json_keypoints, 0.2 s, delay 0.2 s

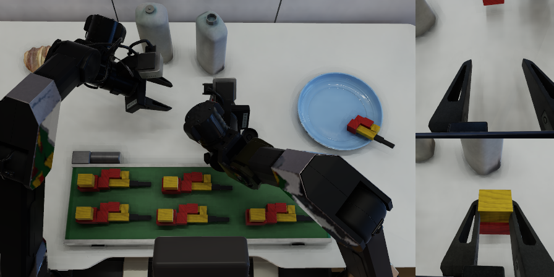R 394 -40 79, 89 1 -46, 1 -100 -1, 27. L 395 78 78, 0 -77 -64, -100 -1 0, 53. Camera 1 2 865, 35 -2 -94, 0 -100 2
{"right": {"points": [287.2, -41.2, 134.1, 393.6, -16.5, 78.9, 393.8, -64.0, 78.5]}, "left": {"points": [394.1, 170.9, 154.4, 357.9, 77.9, 78.3, 431.2, 78.6, 78.0]}}

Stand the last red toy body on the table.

{"right": {"points": [284.7, -30.2, 114.5, 395.9, -19.4, 69.5, 396.0, -39.4, 69.3]}, "left": {"points": [394.1, 170.9, 154.4, 357.5, 77.9, 78.3, 431.6, 78.6, 77.9]}}
